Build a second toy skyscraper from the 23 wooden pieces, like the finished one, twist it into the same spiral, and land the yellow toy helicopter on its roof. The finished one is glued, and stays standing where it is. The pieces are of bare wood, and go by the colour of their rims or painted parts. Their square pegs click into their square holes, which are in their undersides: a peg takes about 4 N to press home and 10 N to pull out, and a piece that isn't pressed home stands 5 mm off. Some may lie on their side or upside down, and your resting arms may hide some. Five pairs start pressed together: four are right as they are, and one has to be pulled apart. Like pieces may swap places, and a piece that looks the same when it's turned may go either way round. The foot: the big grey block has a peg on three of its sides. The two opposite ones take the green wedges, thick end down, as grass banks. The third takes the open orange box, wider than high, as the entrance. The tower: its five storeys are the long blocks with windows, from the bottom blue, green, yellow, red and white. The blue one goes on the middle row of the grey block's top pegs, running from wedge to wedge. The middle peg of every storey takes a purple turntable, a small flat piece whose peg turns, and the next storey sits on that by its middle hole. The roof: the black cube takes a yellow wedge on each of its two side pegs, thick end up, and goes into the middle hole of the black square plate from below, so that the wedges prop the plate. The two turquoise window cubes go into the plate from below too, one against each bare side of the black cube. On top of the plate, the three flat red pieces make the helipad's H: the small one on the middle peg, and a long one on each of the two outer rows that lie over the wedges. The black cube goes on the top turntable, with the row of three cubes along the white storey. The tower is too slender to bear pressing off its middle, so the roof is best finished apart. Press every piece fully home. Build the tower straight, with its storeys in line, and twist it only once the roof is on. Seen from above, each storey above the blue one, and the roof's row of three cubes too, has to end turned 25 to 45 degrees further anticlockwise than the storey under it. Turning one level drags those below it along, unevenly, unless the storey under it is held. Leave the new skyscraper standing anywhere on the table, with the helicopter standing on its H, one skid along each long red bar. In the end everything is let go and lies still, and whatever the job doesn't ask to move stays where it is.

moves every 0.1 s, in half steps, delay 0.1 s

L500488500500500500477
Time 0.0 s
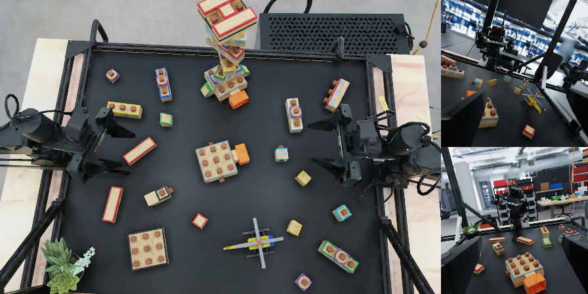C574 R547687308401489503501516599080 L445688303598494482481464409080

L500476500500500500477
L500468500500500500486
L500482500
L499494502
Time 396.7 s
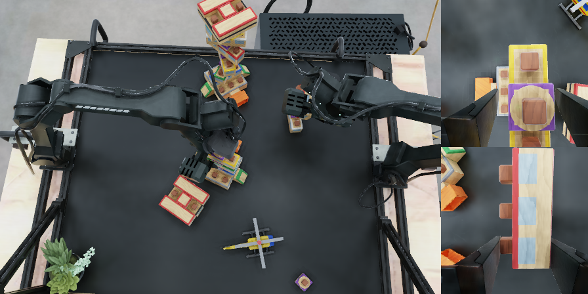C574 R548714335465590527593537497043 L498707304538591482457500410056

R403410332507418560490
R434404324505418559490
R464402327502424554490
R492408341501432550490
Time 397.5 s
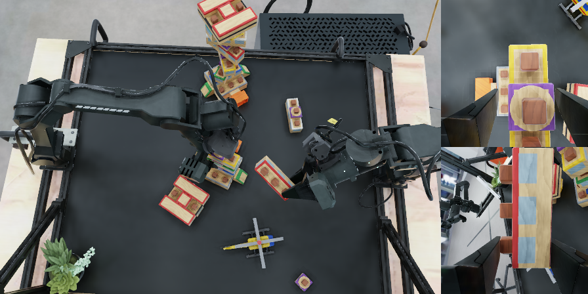C574 R531683278416544468519579558043 L498707304538591482457500410056

R501498496
hold
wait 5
R490504497
R461514490
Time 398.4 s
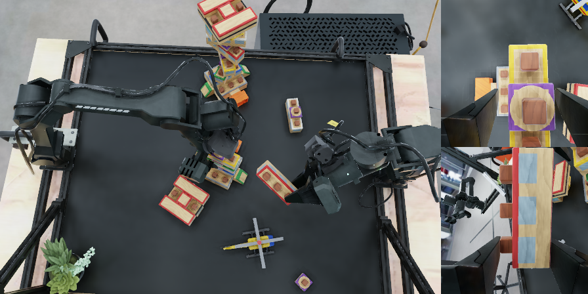C574 R531682277416543466517580558043 L498707304538591482457500410056

R430532482
R413550475501500502490
R414560473
R429560479
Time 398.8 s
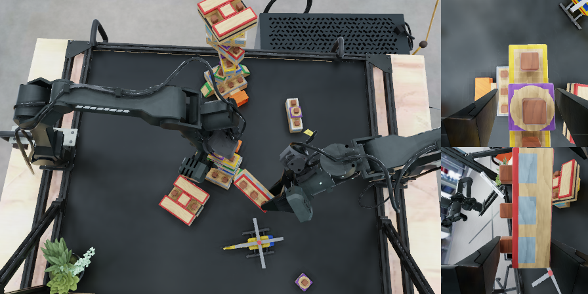C574 R518689273416542466516579559043 L498707304538591482457500410056

R454544486
R481518495
R496502499
hold
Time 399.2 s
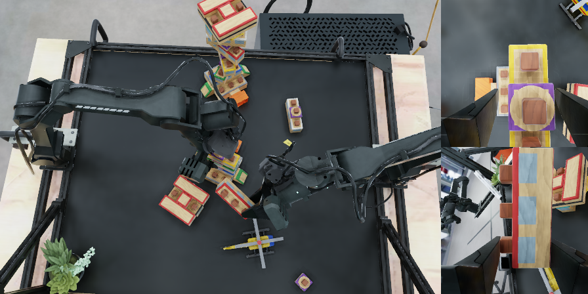C574 R510696270416542466516579559043 L498707304538591482457500410056

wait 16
L495488503
L489478503
L486472505
L489470503
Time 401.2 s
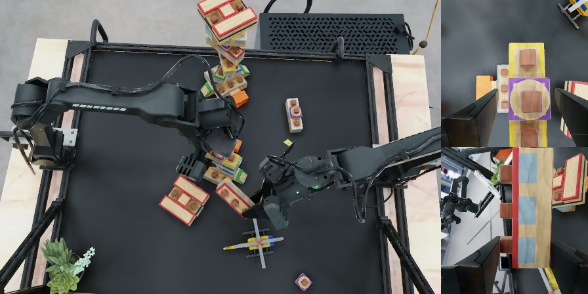C574 R510696270416542466516579559043 L497704305538591482457500410056

L491478504
L493478504
L490474506
L488472505
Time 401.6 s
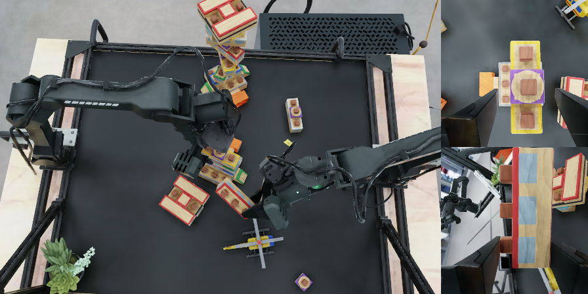C574 R510696270416542466516579559043 L495699306538591482457500410057

L488472505
L493480504
L496488501
L500496500
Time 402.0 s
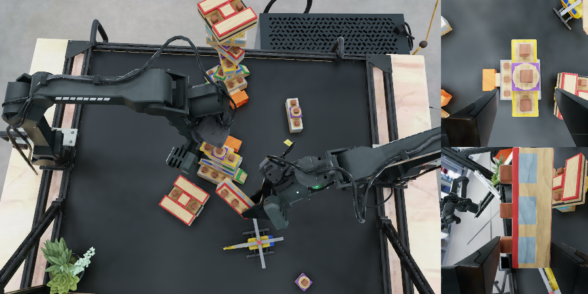C574 R510696270416542466516579559043 L493695307538591482457500409057

hold
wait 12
L502492484508508494500
L508468444526530478500
L509442395547554463500
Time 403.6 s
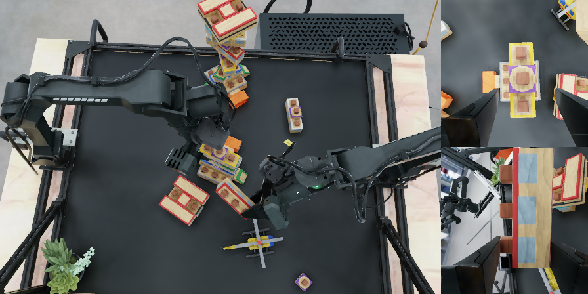C574 R510696270416542466516579559043 L493693304541590483453505412057

L501420370554562452500
L489418377548556452500
L484442417534536465500
L492476467514514485500
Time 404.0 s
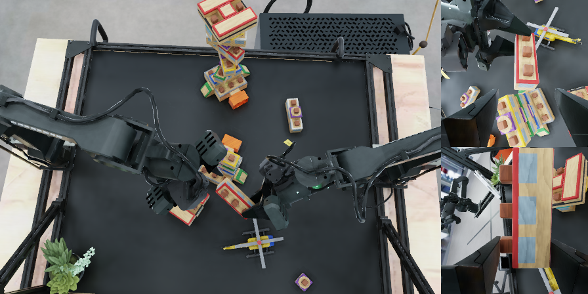C574 R510696270416542466516579559043 L493678281562578490432548444057

L499498496
L500504500
hold
hold
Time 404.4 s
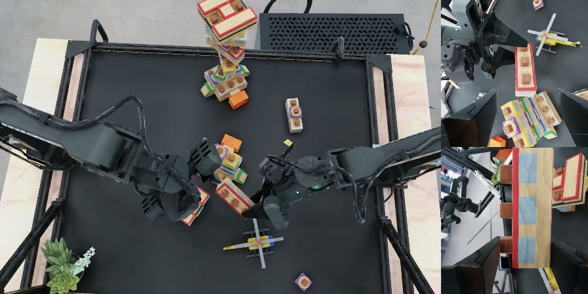C574 R510696270416542466516579559043 L492676279565576491432552448057

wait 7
L508508500
L515518500
L519524499
L519524499
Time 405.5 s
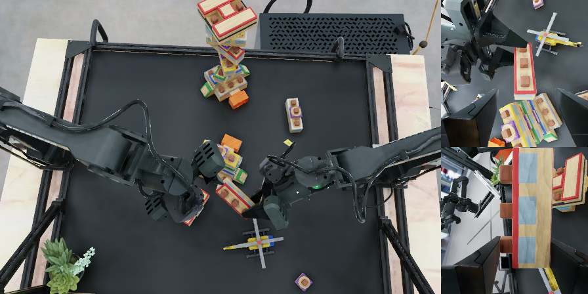C574 R510696270416542466516579559043 L494679278565576491432552448057

L519522497501498498500
L513516497
L513514497
L515518500
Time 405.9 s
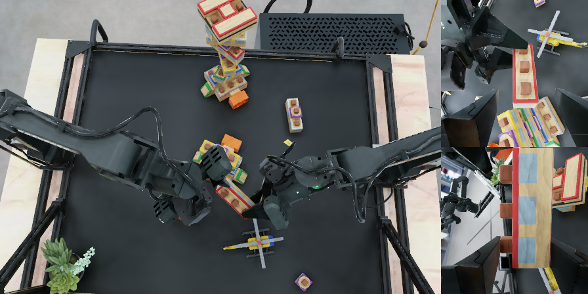C574 R510696270416542466516579559043 L497683278565576492432552448057

L517524498
L517522498
L516518496
L515516498
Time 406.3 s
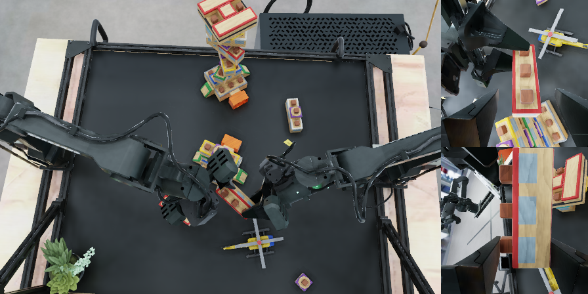C574 R510696270416542466516579559043 L500687277565576492433552448057

L515514500
L513514499
L510514501
L511512499
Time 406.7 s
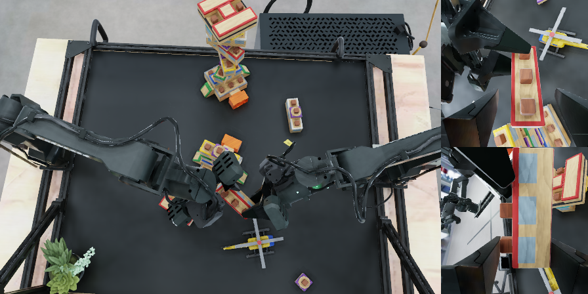C574 R510696270416542466516579559043 L503690277565576492433552448057

L509510498
L508508500
L508508500
L509508498
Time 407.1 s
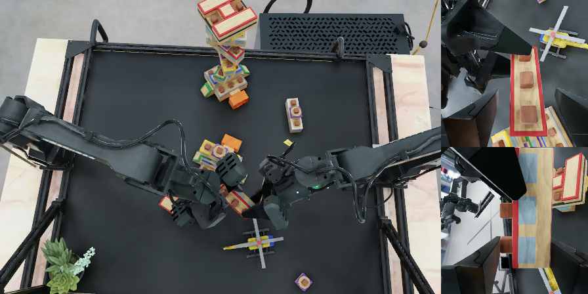C574 R510696270416542466516579559043 L504692277565576492433552448057

L509506498
L508504500
L508506500
L507506498
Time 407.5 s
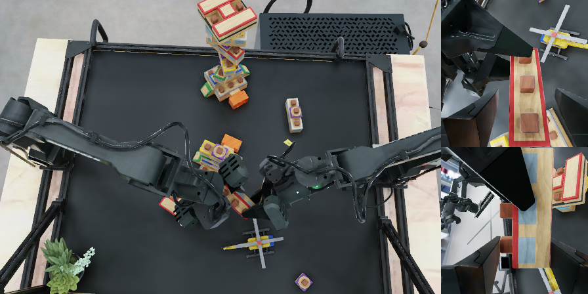C574 R510696270416542466516579559043 L506694277565576492433552448057

L507506498
L508506500
L508506500
L508506500
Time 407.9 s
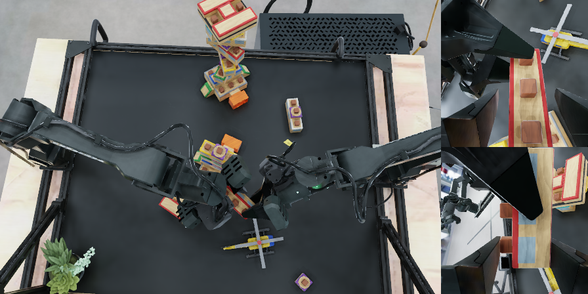C574 R510696270416542466516579559043 L507695276565576492433552448057

L506502500
hold
hold
hold
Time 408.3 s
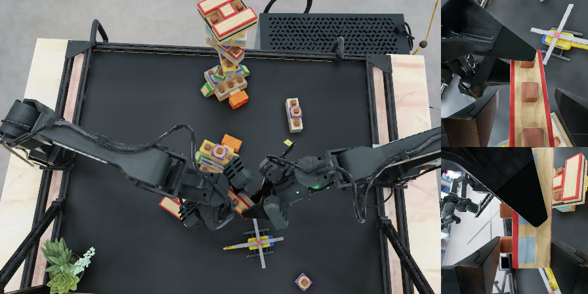C574 R510696270416542466516579559043 L508696276565576492433552448057

hold
L500500500501500498460
L499500502501500498460
L499500502500500500460
L498500499500500500469
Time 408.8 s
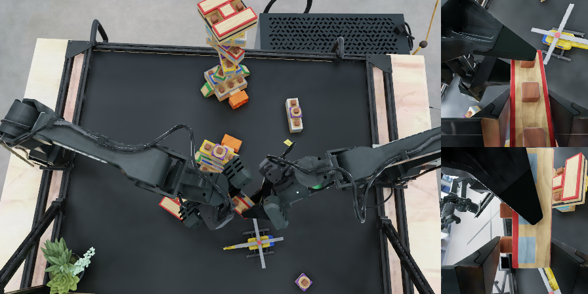C574 R510696270416542466516579559043 L508696276565575492433553448031

L500498500501500498469
L501502498500500500469
hold
hold
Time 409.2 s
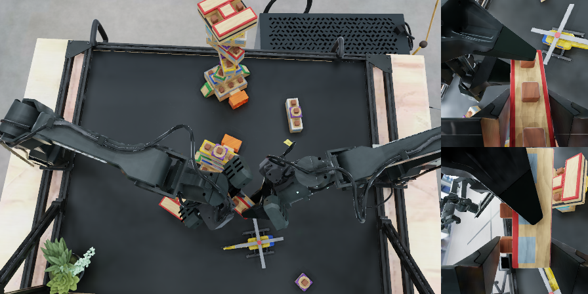C574 R510696270416542466516579559043 L508696276565575492433553448031

hold
hold
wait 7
R500500500500498500527
R500502500500500500527
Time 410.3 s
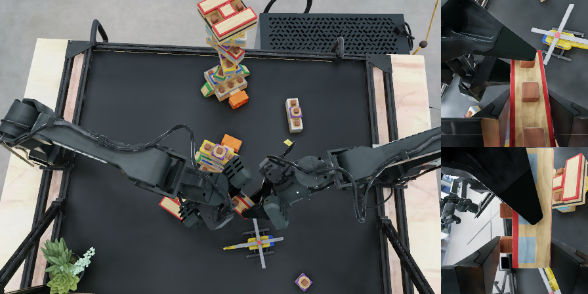C574 R510696271416542466516579559044 L508696276565575492433553448031

R498500501500500500524
R500500500500500500506
hold
hold
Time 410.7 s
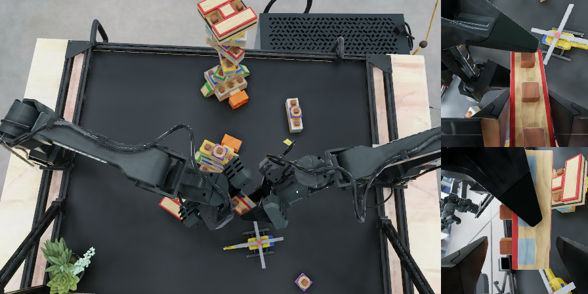C574 R510696271416542466516579559068 L508696276565575492433553448031

hold
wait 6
R503498505502500501500
R512490516509500504500
R527480532518502509500
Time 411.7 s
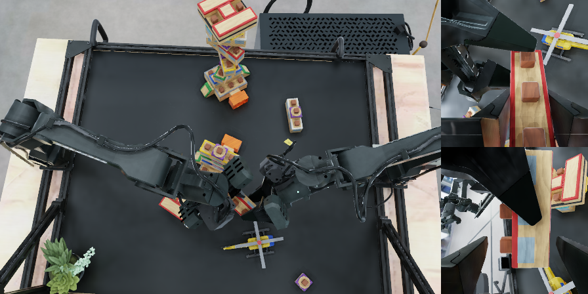C574 R511696271416542467515579560069 L508696276565575492433553448031

R544474546526502511500
R555468558533502515500
R566472563540502514500
R576480565546502514500
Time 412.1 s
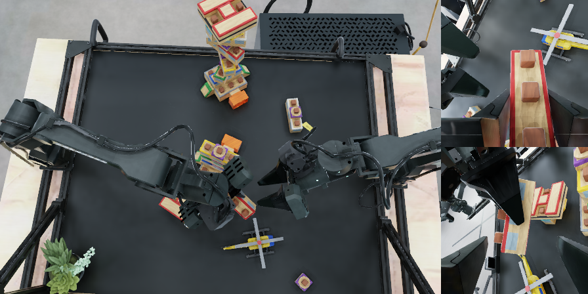C574 R520690281412540475509567574069 L508696276565575492433553448031

R584488567548502513500
R585496563550504513500
R582504557551504511500
R576512551549504509500
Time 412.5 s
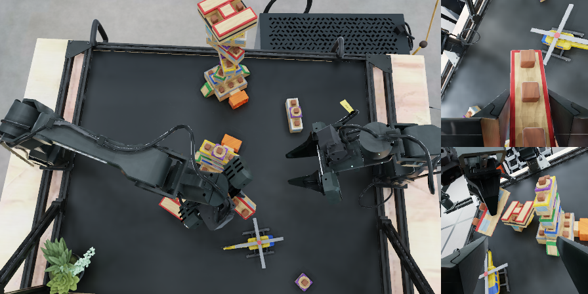C574 R536687294408537489505540592069 L508696276565575492433553448031

R569516545546504506500
R558522538540504504500
R546520529534502503500
R534518521525502500500
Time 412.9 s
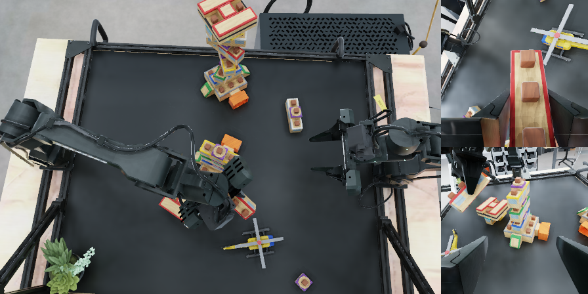C574 R549690303406535501505511599069 L508696276565575492433553448031

R520508511515502500500
R507504504506500502500
hold
hold
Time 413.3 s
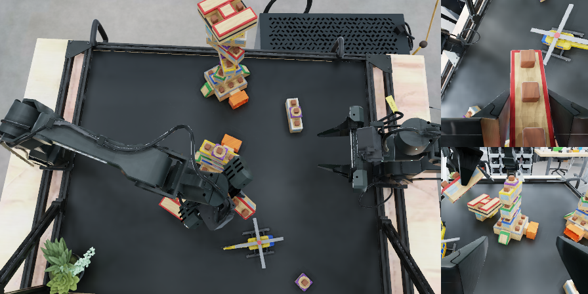C574 R553691305406533505506502600069 L508696276565575492433553448031

hold
hold
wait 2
L499494510494496500490
L496482532481490501490
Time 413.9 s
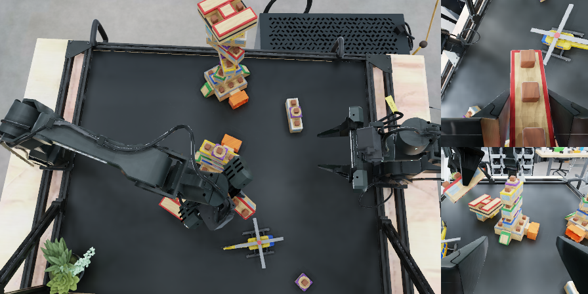C574 R553691304406533504505502600069 L508696276565575492433553448031

L491470560464480505490
L483458580449474505490
L475448587439470505490
L467440587437470504490
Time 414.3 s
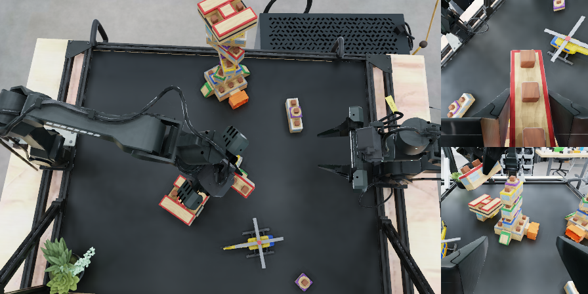C574 R553691305406533504505502600069 L506689289566573482442534426031

L463444577443472504490
L466454559454480502490
L476472535471488501490
L491490512487496501490
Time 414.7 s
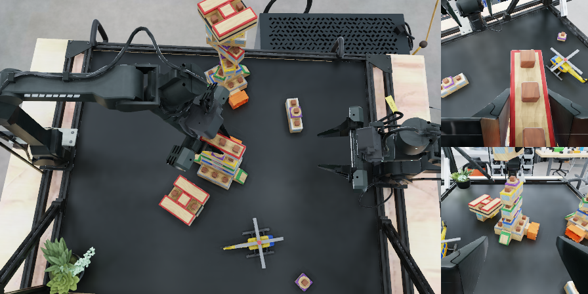C574 R553691305406532504505502600069 L500678303569565469457503410031

L498498499
hold
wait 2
L500512500
L500520500
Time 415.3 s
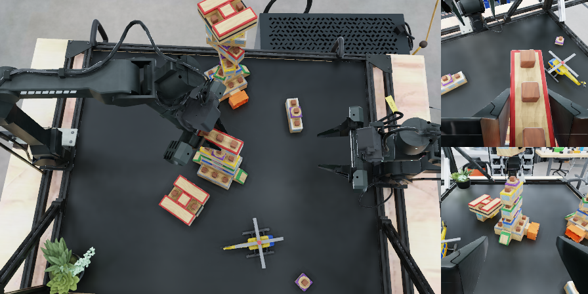C574 R553691305406532504505502600069 L499677304569564467457500409031

L499524502
L500520500
L500518500
L500514500
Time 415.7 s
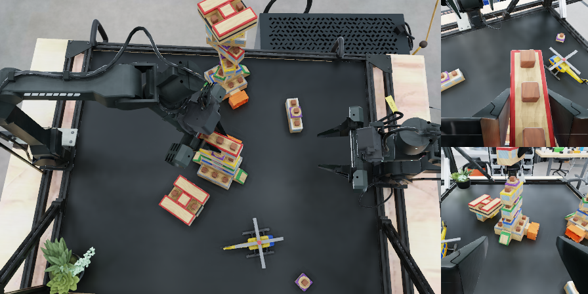C574 R553691305406532504505502600069 L499682304569564467457500410031

L498514499
L499512502
L499512502
L500510500
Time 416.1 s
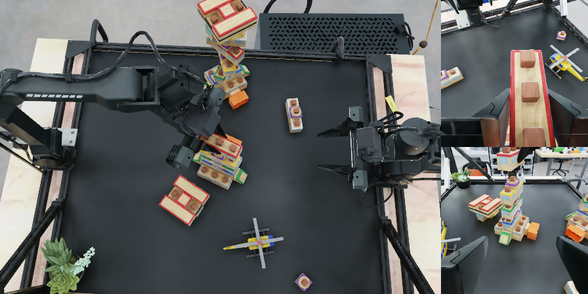C574 R553691305406532504505502600069 L499684304569564467457500410031

L500512500
L500510500
L499510502
L499510502
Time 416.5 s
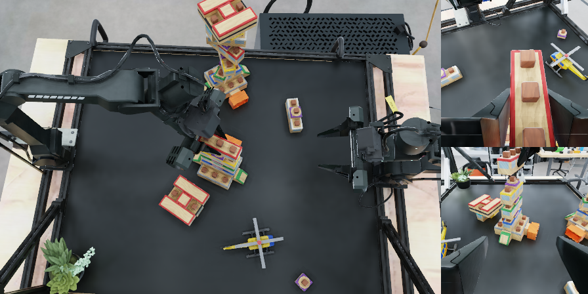C574 R553691305406532504505502600069 L499686304569564467457500410031

L499510502
L500510500
L500510500
L500512500
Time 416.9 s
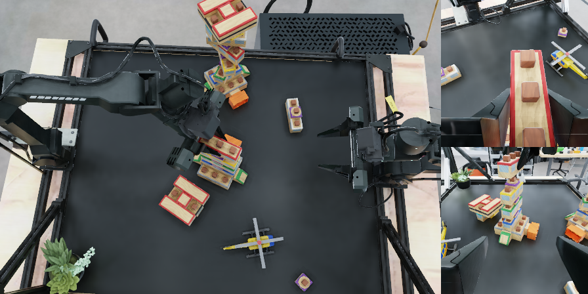C574 R553691305406532504505502600069 L499688304569564467457500410031

L500510500501500498490
L500504500
hold
hold
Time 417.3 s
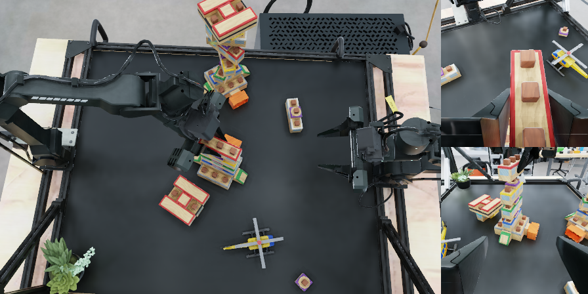C574 R553691305406532504505502600069 L499690304570564467457500410031

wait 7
L498502501
L498506501
L500506500
hold
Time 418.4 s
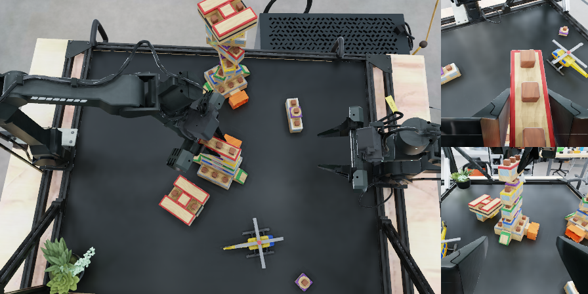C574 R553691305406532504505502600069 L498690304570564467458500409031

L500504500
L498508499
L500508500
L502508501
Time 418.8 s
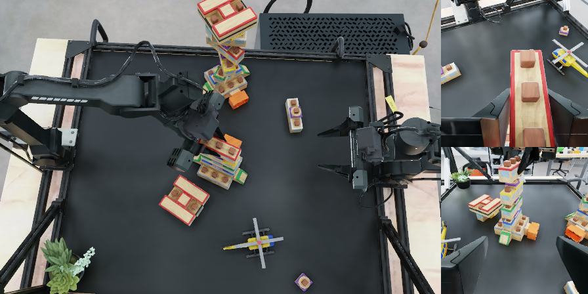C574 R553691305406532504505502600069 L498691304570563467457500409031

L502508501
L500510500
L501506498
hold
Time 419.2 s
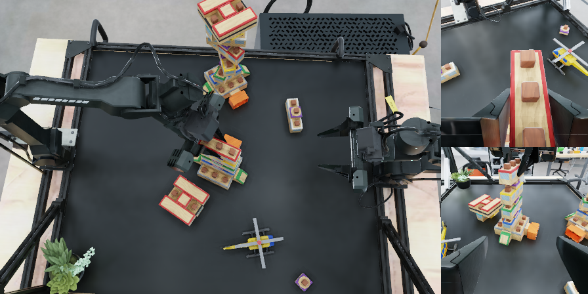C574 R553691305406532504505502600069 L499692304570563467457500410031

hold
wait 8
L498506499
L500510500
L500510500
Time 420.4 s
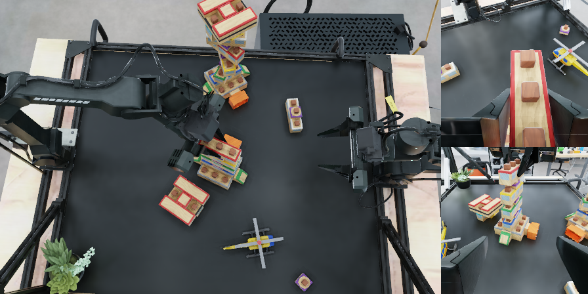C574 R553691305406532504505502600069 L499692304570563467457500410031

L500510500
L499508502
L500504500
L500504500
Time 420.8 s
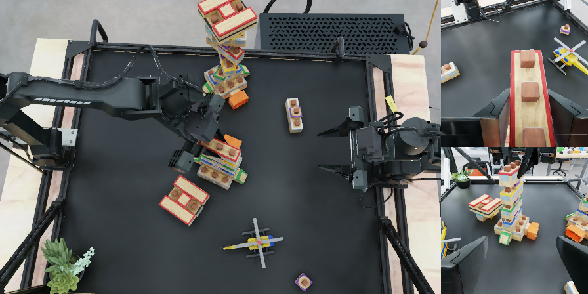C574 R553691305406532504505502600069 L499693304571563467457501410031

L498500499
L500496500
hold
hold
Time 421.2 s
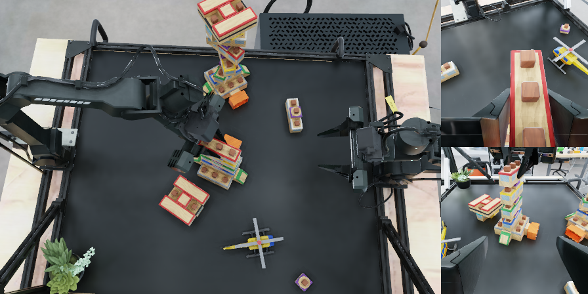C574 R553691305406532504505502600069 L499693304570563467457500410031

hold
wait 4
L500498500501500502526
L500500500501500502526
L500498500500500500523
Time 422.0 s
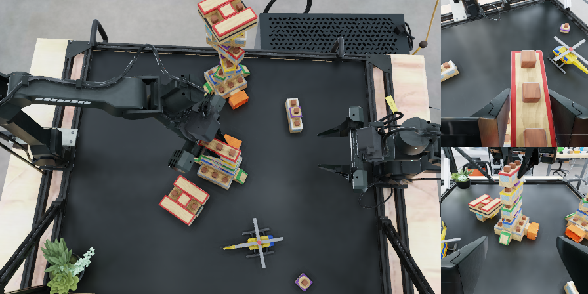C574 R553691305406532504505502600069 L499693304569564467457500410042

L501498498501500498506
L500498500
hold
hold
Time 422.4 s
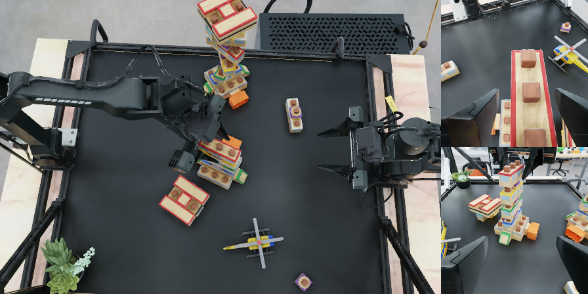C574 R553691305406532504505502600069 L499693304570564468457501410056

hold
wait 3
L495490503
L489480503
L488474505
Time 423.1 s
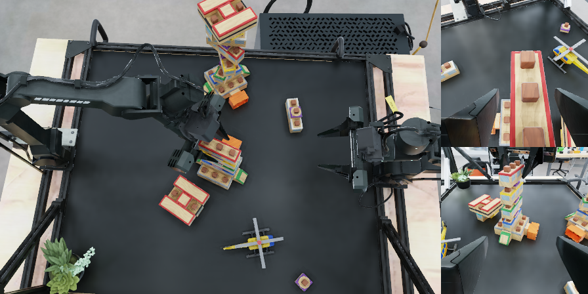C574 R553691305406532504505502600069 L498692304570564468457501410056

L488474505
L488474505
L488474505
L490472508
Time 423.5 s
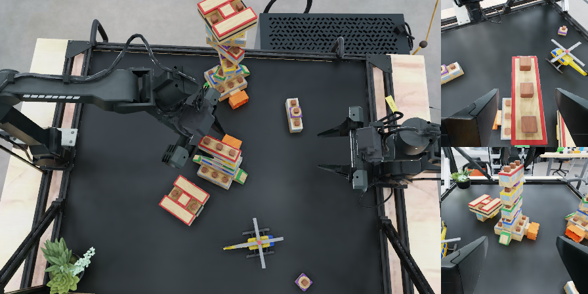C574 R553691305406532504505502600069 L496687305570564468457501409056

L493484504
L498496499
hold
hold
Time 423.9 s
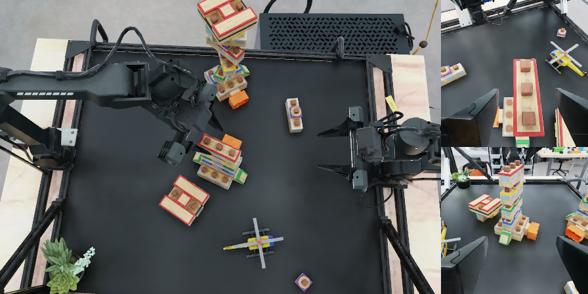C574 R553691305406532504505502600069 L495684306570564468457501409056

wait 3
L496498499
L486492498501498498500
L472486497501496496500
L458484495501492496500
L446478494500490494500
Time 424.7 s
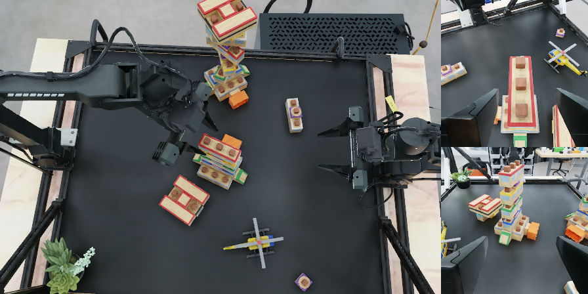C574 R553691305406532504505502600069 L491682306571563469459502409056

L434480493500488492500
L425482495501488490500
L420488498499486489500
L416494499499486489500
